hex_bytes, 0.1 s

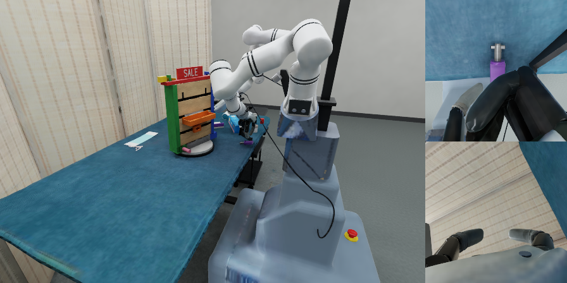R -16 308 1305, -65 -9 75, -39 89 -23, 34, tips -3 93 125, -15 122 151, -15 87 76, -34 79 72, -51 80 66. L 184 428 1053, 20 97 -11, 46 1 89, 40, tips 3 89 127, 20 126 151, 21 87 84, 37 78 73, 54 80 67. Camera 486, 0 40 92, 100 1 0

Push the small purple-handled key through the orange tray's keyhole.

8008008008008008009C08008008008008008008008008008008008008008008007FD8028448008008008ED800800800800800800800800800800800800800800800
